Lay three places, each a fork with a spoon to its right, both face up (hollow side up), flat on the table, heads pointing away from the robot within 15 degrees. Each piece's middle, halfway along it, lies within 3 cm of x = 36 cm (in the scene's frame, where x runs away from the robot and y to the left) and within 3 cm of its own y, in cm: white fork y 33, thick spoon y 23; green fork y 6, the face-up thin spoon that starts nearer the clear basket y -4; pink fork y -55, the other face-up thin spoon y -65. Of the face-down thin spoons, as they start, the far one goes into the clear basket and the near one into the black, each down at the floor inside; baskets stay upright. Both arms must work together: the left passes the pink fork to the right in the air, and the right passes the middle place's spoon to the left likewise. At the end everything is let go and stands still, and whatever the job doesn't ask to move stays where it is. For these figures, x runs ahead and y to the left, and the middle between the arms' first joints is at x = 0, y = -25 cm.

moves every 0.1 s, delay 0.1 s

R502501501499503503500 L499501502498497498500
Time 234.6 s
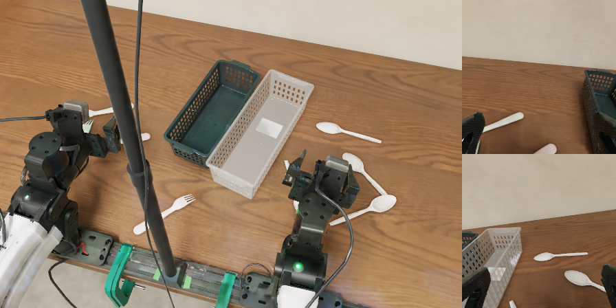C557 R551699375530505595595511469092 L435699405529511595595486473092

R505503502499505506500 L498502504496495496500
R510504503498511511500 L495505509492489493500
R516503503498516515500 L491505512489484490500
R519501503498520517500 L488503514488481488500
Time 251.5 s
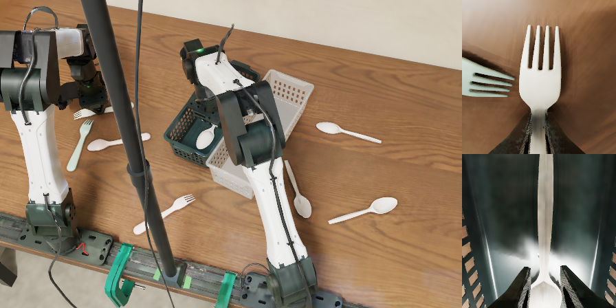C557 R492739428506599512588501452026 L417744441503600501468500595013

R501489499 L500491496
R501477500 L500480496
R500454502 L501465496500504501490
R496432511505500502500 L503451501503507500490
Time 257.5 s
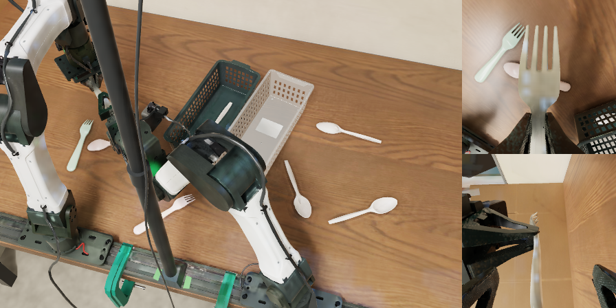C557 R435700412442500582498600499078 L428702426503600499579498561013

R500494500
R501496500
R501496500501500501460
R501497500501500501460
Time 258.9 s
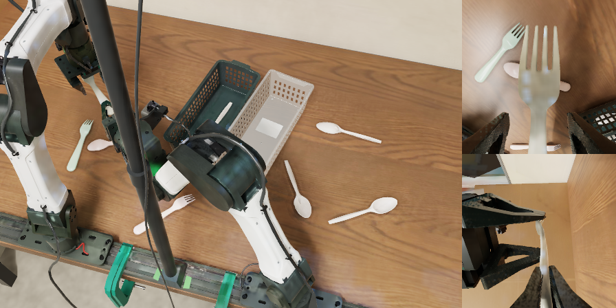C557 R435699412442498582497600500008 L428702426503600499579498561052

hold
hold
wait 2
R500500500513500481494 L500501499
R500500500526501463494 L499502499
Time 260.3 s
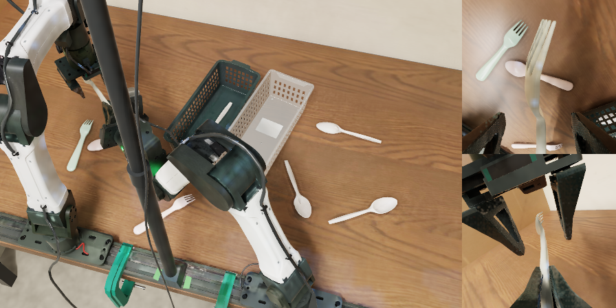C557 R433702411441498581580516558008 L428704425503600497579500561057

R500500499547502432494 L497501497
R500500500547502432494 L497500497
R500500500547502432494 L497499498
R500500500547502432494 L498499499
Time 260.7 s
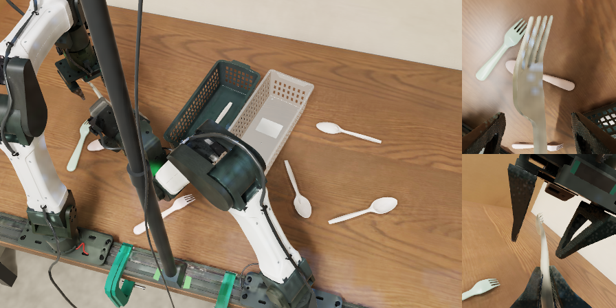C557 R433704411441499581570449550008 L428704424503600496579500561057

R500500499547502432494 L498499499
R500500500547502433494 L498499499
R500500500534501451494 L498498499
R500501500521501469494 L498498499
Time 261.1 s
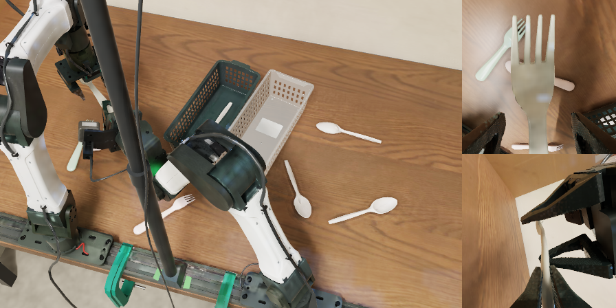C557 R435705412441499581515402511008 L428704424503600497579499561057

R500500499511500484494 L498499500
R500500499505500492494
R499501499503500496494
hold
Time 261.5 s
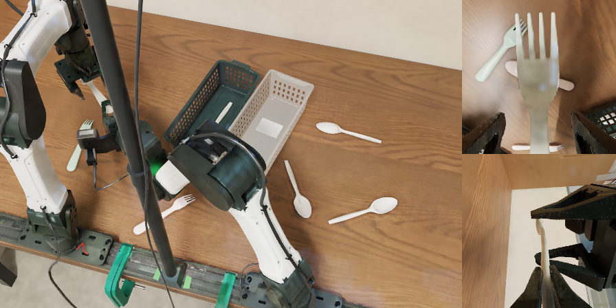C557 R436705413442500581504400502008 L427704424503600498580499560057

hold
hold
hold
hold
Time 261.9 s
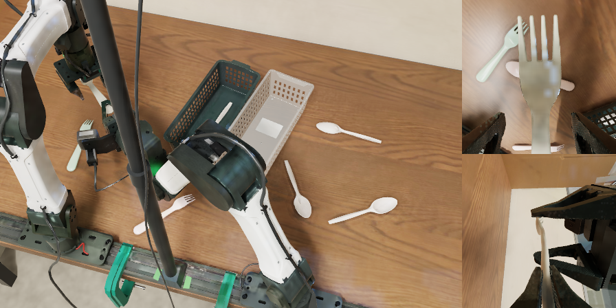C557 R436704413442499581502400500008 L427704424503600498580499560057

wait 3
L500500500499500500460
L500500500499500500460
L500500500500500500463
L500500500500500500481
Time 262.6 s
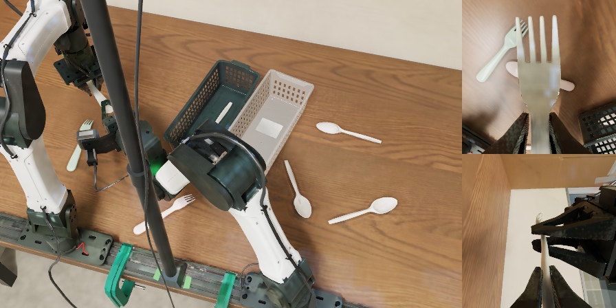C557 R435704413441499581502400500008 L427704424503600498580499560016

R501502501 L500500500499500500487
L500500500499500500487
L500500500500500500487
R501501500499500500540
R501501500499500500540
R501502500499500500537
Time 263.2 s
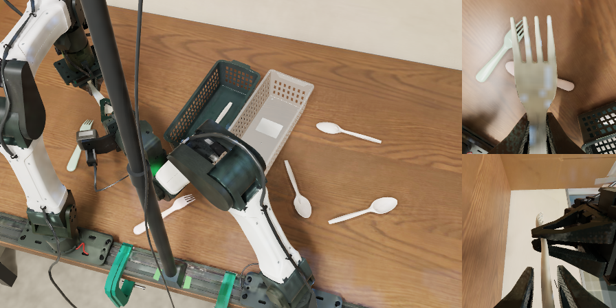C557 R435704413441499581502400500033 L427704424503600498580499560013

R500501500499500499513
R500501500500500499506
hold
hold
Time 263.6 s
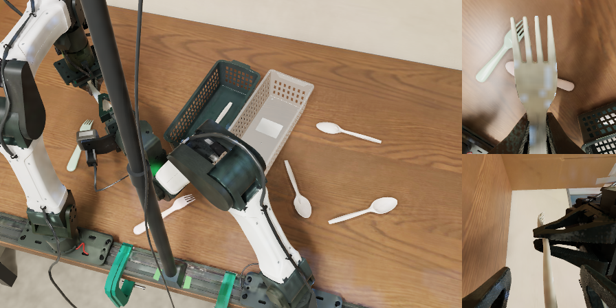C557 R435705412441500581502400501058 L427704424503600498580499560013

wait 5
R509496488
R517493476
R522491471
R522481467 L497500504
